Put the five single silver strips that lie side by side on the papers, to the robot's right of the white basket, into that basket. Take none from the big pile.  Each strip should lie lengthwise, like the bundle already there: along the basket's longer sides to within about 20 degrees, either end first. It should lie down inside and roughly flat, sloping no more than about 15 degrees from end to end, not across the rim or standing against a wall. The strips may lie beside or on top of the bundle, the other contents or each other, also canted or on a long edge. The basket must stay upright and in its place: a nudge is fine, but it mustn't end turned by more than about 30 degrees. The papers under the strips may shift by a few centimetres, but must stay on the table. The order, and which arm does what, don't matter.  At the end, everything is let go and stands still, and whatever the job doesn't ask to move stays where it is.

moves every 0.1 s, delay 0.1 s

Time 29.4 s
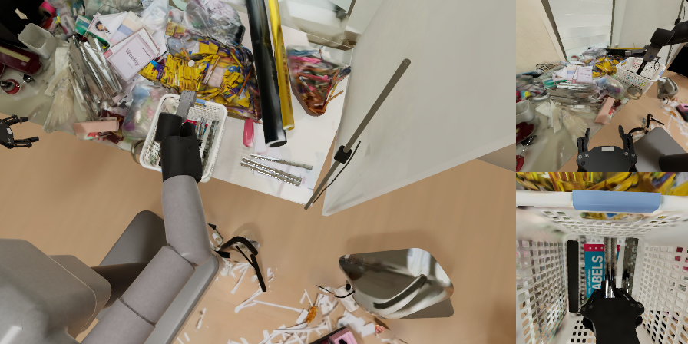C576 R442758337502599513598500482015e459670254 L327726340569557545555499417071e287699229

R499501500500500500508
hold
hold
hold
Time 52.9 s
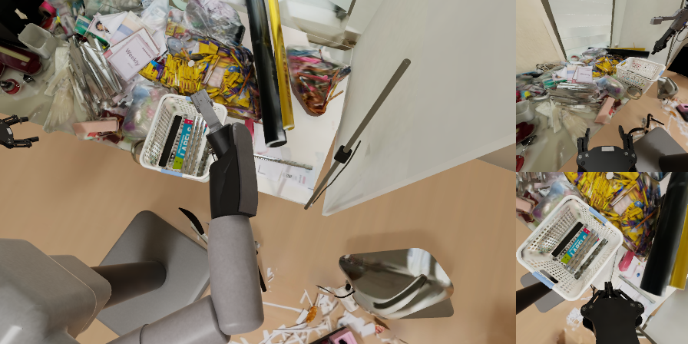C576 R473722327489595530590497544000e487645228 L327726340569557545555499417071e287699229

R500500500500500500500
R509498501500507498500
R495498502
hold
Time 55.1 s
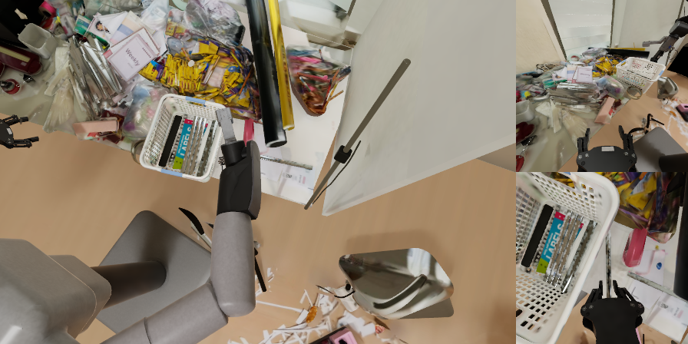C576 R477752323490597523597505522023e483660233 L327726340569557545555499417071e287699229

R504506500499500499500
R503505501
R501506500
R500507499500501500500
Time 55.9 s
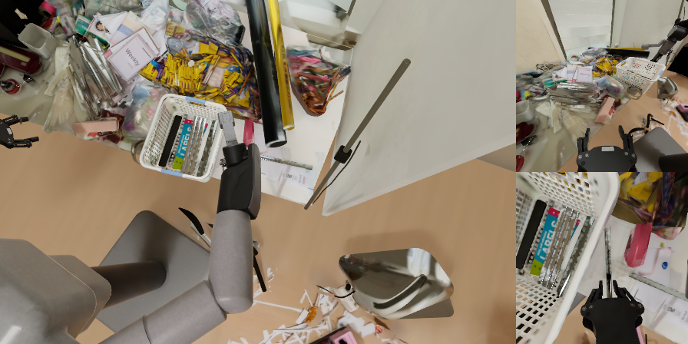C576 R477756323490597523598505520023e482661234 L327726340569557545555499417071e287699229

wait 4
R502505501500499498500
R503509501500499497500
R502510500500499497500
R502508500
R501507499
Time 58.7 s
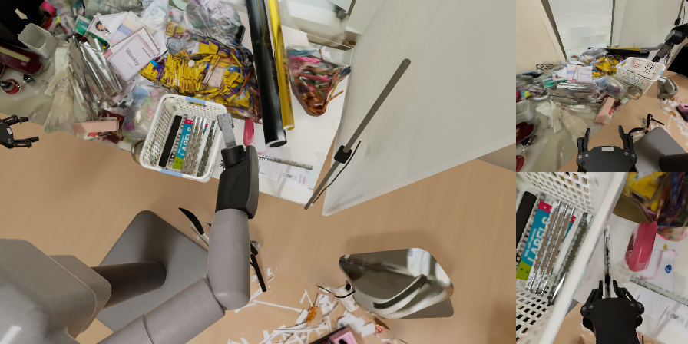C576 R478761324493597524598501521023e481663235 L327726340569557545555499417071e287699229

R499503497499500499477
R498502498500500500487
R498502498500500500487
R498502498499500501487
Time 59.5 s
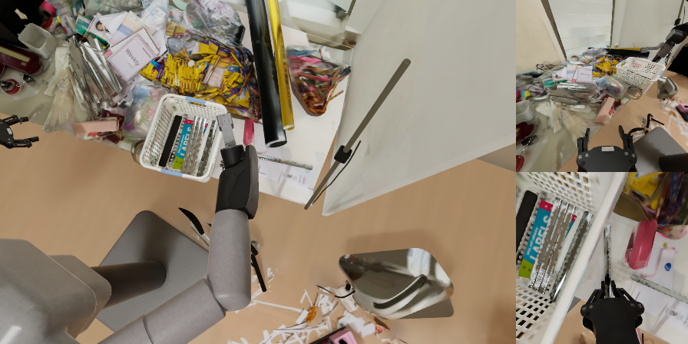C576 R478759323493597523598502521014e482662235 L327726340569557545555499417071e287699229

R504482498
R503492501
R500498501
hold
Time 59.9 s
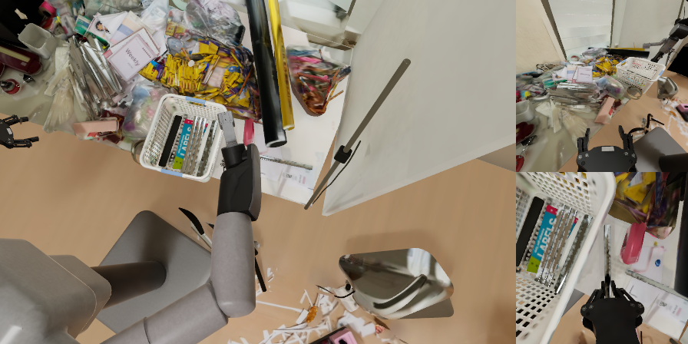C576 R479754322494597523598501521014e484659232 L327726340569557545555499417071e287699229

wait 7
R503479500504505500490
R505459499507510500490
R505446500509513501490
R500444501510513501490
R484451504509512500490
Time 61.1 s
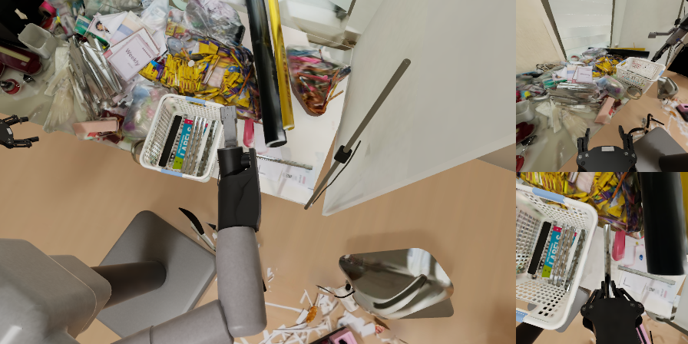C576 R480737322498594533600500506014e488657224 L327726340569557545555499417071e287699229

R469459506507512500490
R460477507505507500490e499492505
R463489508503503500490e496490512
R466494506501503499490
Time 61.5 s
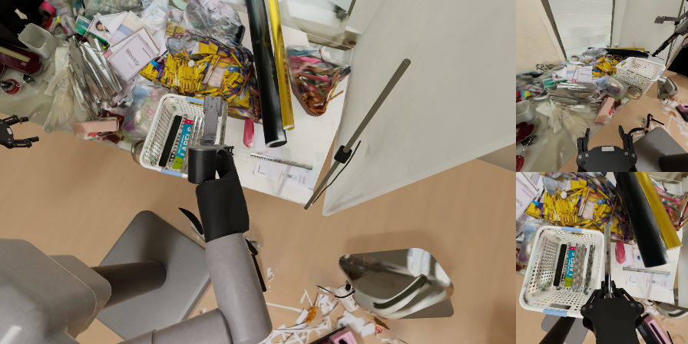C576 R469723325503591541600501490014e490656221 L327726340569557545555499417071e287699229

R479496505
R476500505
R472502506499502500490
R462503507499502500490
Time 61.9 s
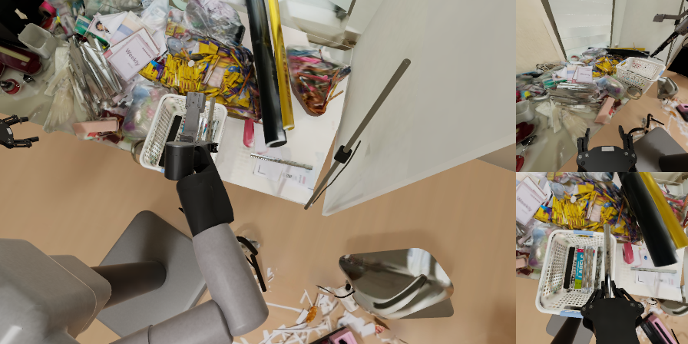C576 R458722327505591542599500487014e487655227 L327726340569557545555499417071e287699229

R476502505
R477506504
R473511505499502500490e487512517
R465515506498502501490e483515522
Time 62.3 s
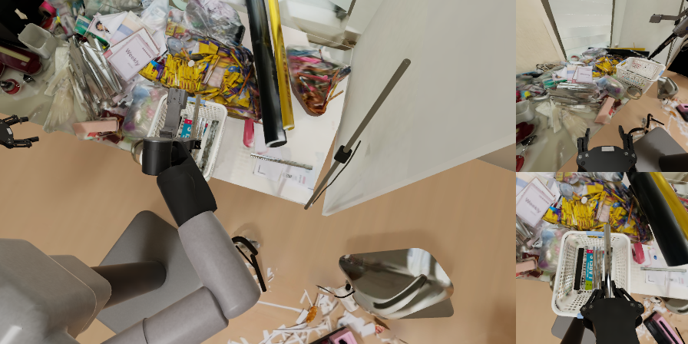C576 R447723330507591541599500485014e483656233 L327726340569557545555499417071e287699229

R476510504
R484517503498501501490
R486527504496502500490
R481535502495501500490
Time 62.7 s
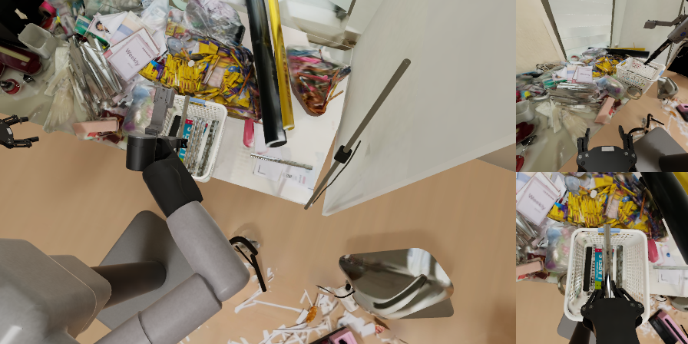C576 R437729332506592539598500483014e478660240 L327726340569557545555499417071e287699229

R488536501495501501490
R496538499495501501490
R501537499495501501490
R500526498496500501490
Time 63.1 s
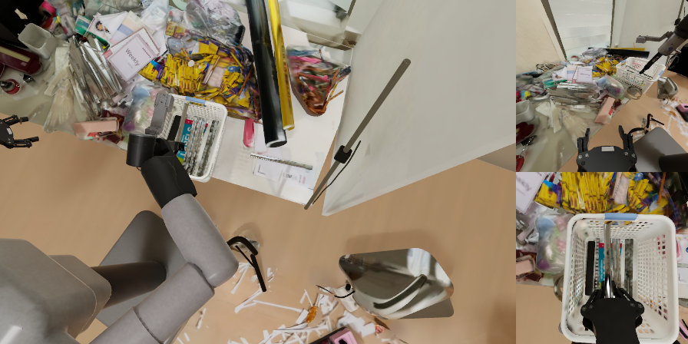C576 R433740333506594534598500482014e473665244 L327726340569557545555499417071e287699229

R501521498497500500490e493516501
R501519499497500500490e492516501
R499520498497501501490
R499515500
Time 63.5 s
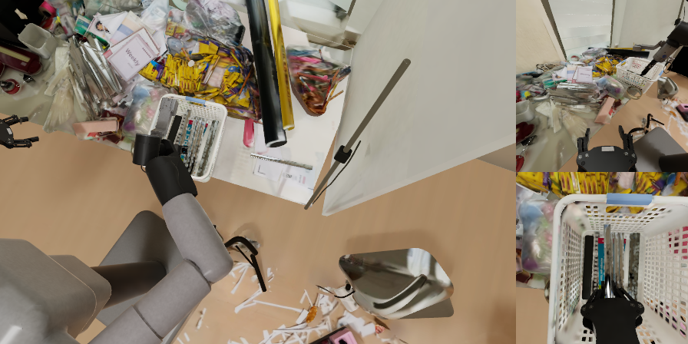C576 R433751332506596529598500482014e470671245 L327726340569557545555499417071e287699229

R500513499498500501490
R501511499
R502509500
R500509499
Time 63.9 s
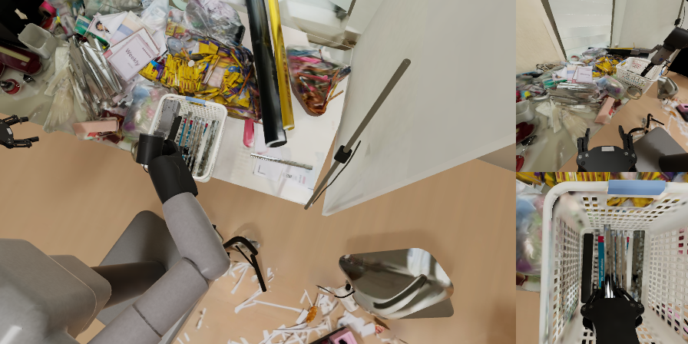C576 R433755332505596527598500482014e468673246 L327726340569557545555499417071e287699229

R500509498498500500490
R501509499
R501507500e497508499
R501504499499500500514e498507498
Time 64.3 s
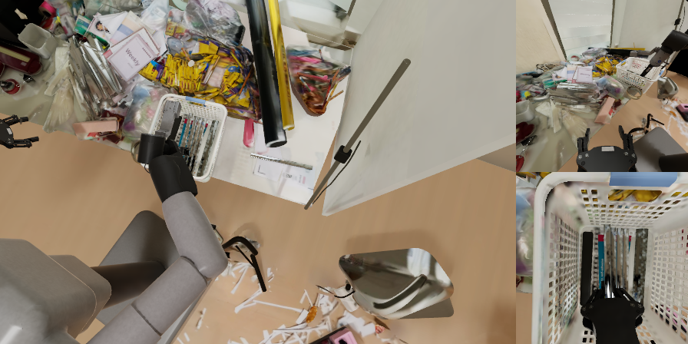C576 R433757332505596526598500482014e467674246 L327726340569557545555499417071e287699229

R500503499500501501510
R500501500500501500508
R501502499
hold
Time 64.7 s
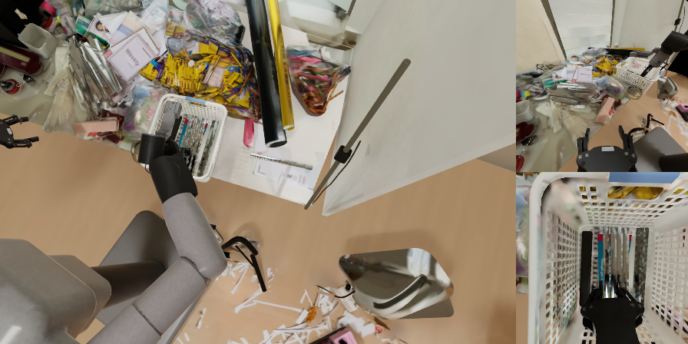C576 R433758332505597525598500482023e467675246 L327726340569557545555499417071e287699229

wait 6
R500480500502500500500
R500460500504500499500
R504445503506500499500
R506443502506500499500
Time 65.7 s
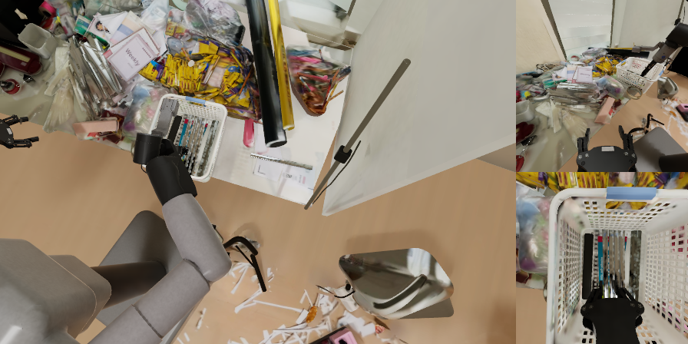C576 R433748331505596528598500481023e470672244 L327726340569557545555499417071e287699229

R525453499506500499500
R539464495505500499500
R545478493
R538486494
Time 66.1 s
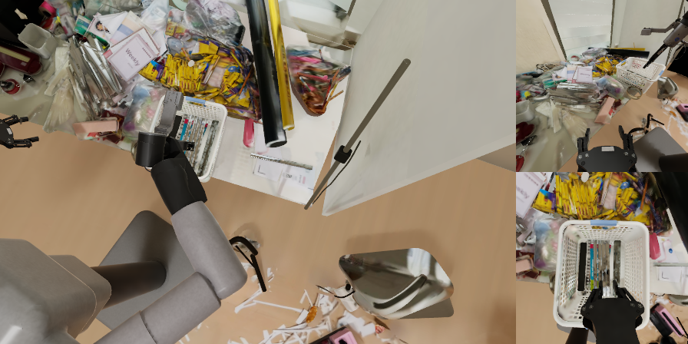C576 R444732330506594534598500482023e478666238 L327726340569557545555499417071e287699229

R536491494
R523494497
R523496497
R530496495
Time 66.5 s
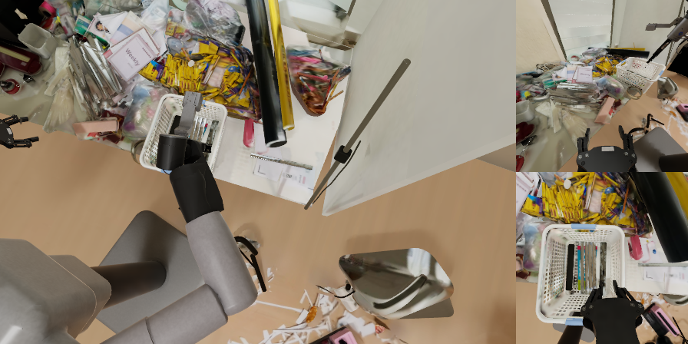C576 R455729328506594534598500482023e483663232 L327726340569557545555499417071e287699229

R540496493
R524497496
R523498497
R529498496e507489490
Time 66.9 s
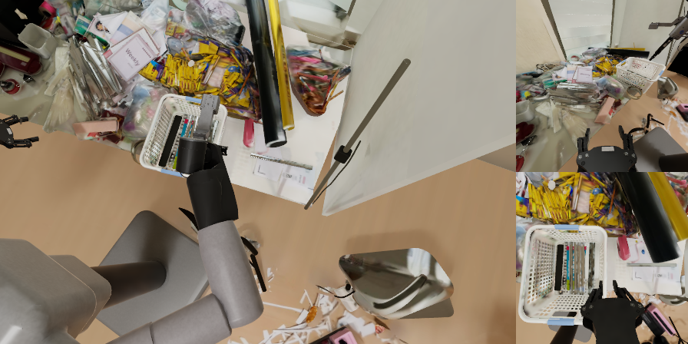C576 R466729326507594534598500481023e486662227 L327726340569557545555499417071e287699229

R540499494500502500500e508487488
R527498496
R525501496
R529503496
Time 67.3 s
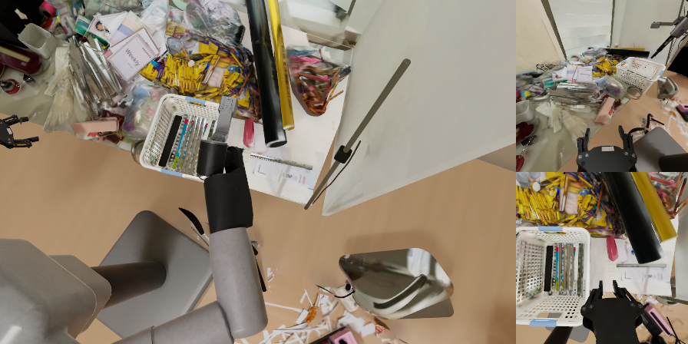C576 R478729324506594534598500481023e488659223 L327726340569557545555499417071e287699229

R539504494e505491492
R523502497e503488496
R525504499501502499500
R529508500
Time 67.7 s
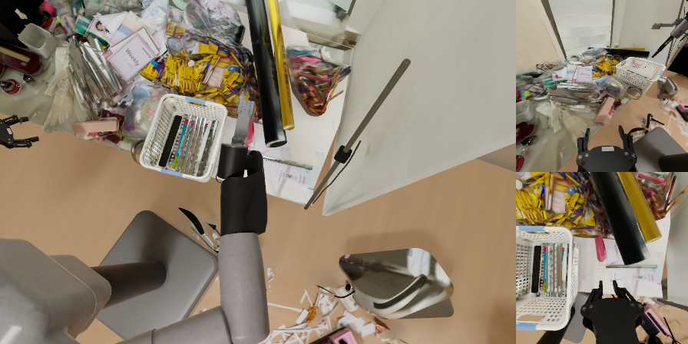C576 R489730323506594535598501481023e490657221 L327726340569557545555499417071e287699229

R537512497
R522508497
R519512501501502499500e500494503
R522519504502501499500e498497506
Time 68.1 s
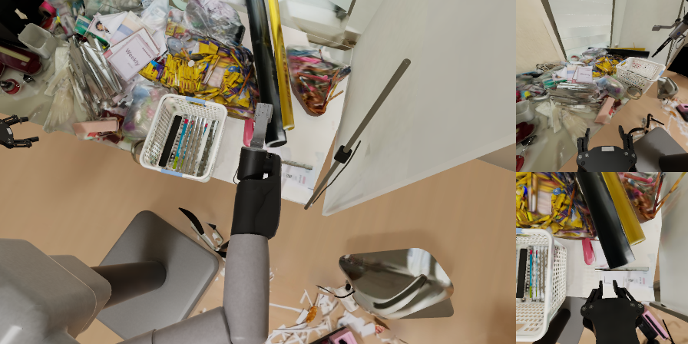C576 R500734323506593536598501480023e489657221 L327726340569557545555499417071e287699229

R531522502501501498500
R524525507502501499500
R517528507502500499500
R510526506502500500500
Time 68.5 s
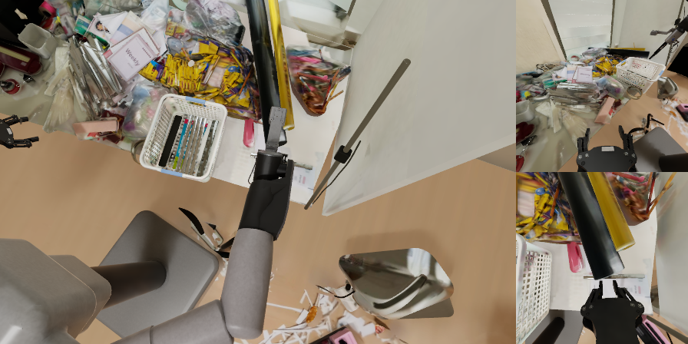C576 R510743326508592539598500479023e488658225 L327726340569557545555499417071e287699229

R509521505
R505512503
R503510503501500499500
R503510505
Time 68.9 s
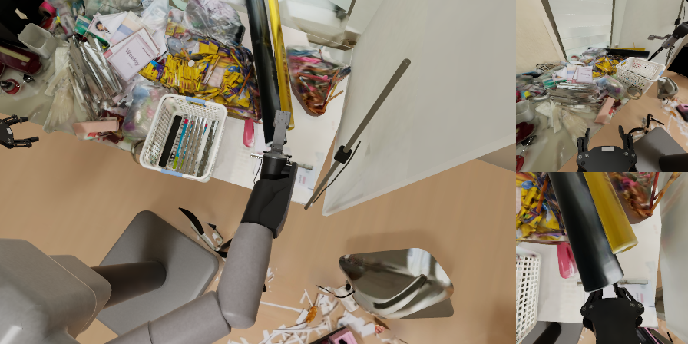C576 R513750328509591541598500479023e485662229 L327726340569557545555499417071e287699229

R502512503
R501509503501500500500
R501507502
R502507502
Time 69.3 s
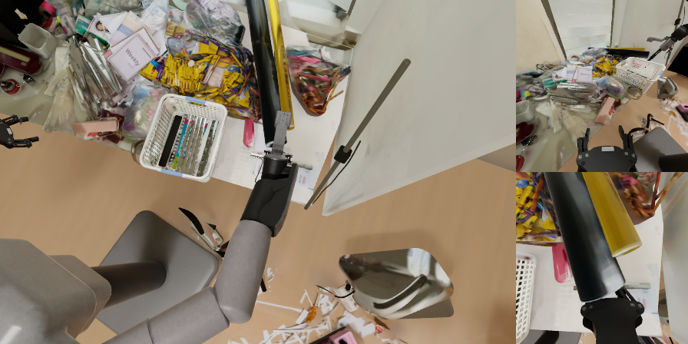C576 R514754329509590542598500479023e484664231 L327726340569557545555499417071e287699229

R502506503
R501506503
R501505502501500500500
R500503501
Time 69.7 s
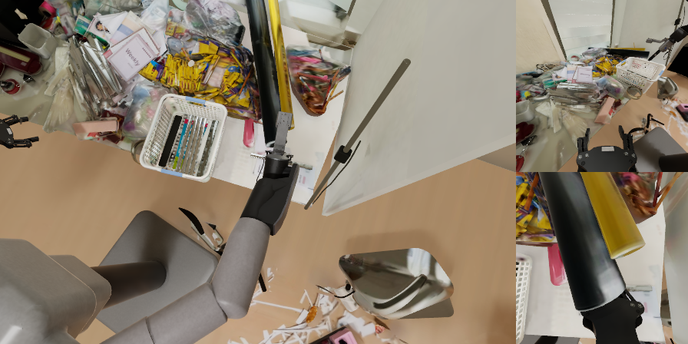C576 R515756330509590542598500479023e482665232 L327726340569557545555499417071e287699229

hold
hold
hold
R501504500
R500509500
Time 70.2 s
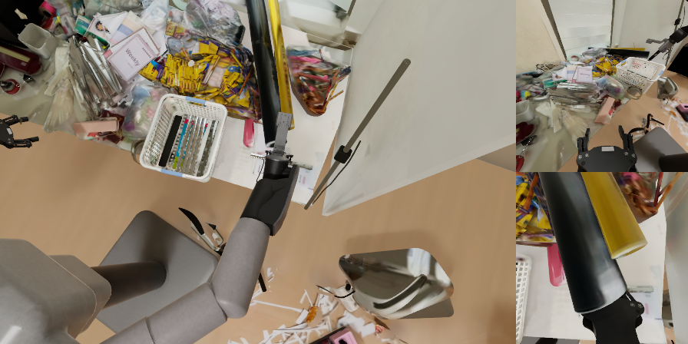C576 R515757330509590543598500479023e482666233 L327726340569557545555499417071e287699229

R499510500
R499508500
R500504501
R500502500
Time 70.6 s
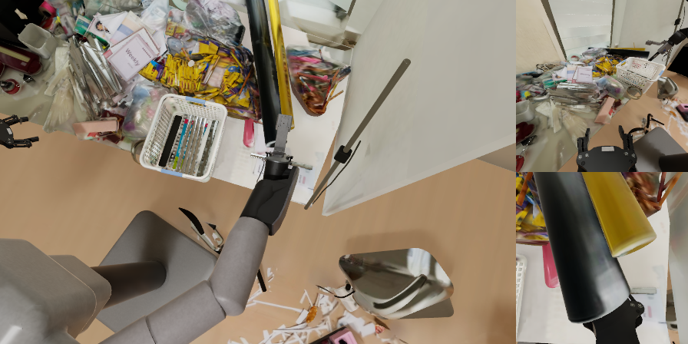C576 R515760330509590543598501479023e481667233 L327726340569557545555499417071e287699229

R498501496
R497501492
R497500489
R497499489
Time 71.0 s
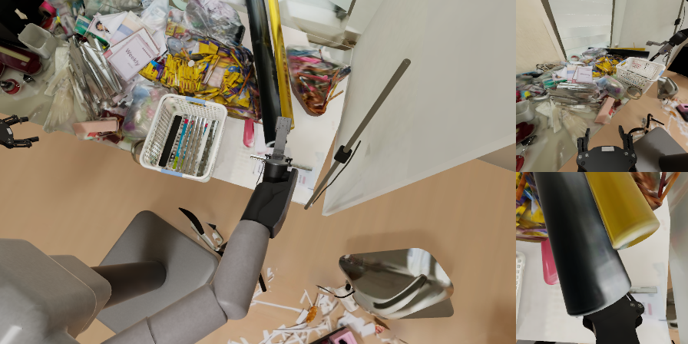C576 R514760328509590543598500479023e483667231 L327726340569557545555499417071e287699229

R497499490
R498499493
R498499495
R498499495
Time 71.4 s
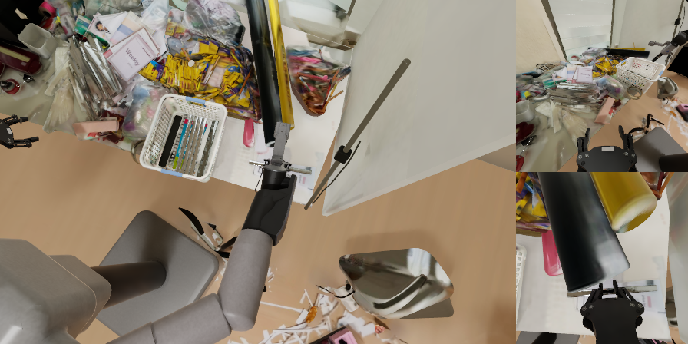C576 R514761324509590543598500479023e485666226 L327726340569557545555499417071e287699229

R498499494
R498499494
R499499496
hold
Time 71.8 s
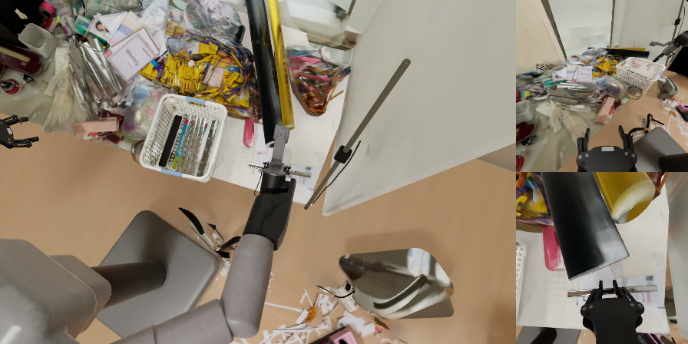C576 R513760321509590543598500479023e487666223 L327726340569557545555499417071e287699229

hold
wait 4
R498500493
R497500486
R496500481
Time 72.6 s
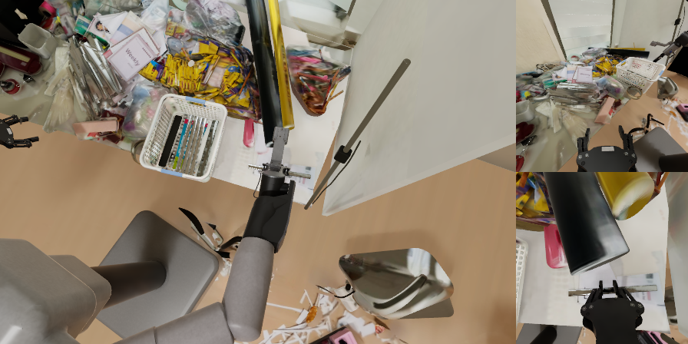C576 R512760320509590543598500479023e488666221 L327726340569557545555499417071e287699229

R495500479
R496501481
R497501484
R498497491
